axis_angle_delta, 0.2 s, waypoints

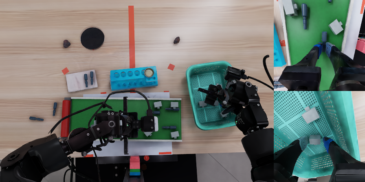R 256 -277 23, 1 1 -100, -35 -94 -1, 37. L 182 -3 49, 0 -36 -93, -100 1 -1, 8. Camera 159 3 856, 16 -2 -99, -3 -100 1

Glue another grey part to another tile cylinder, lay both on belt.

right position: -0.1 0.0 -0.4; gripper: 2.9
left position: -0.3 0.0 -0.5; rotation: -0.23 0.67 -0.70 0.6; gripper: 0.0
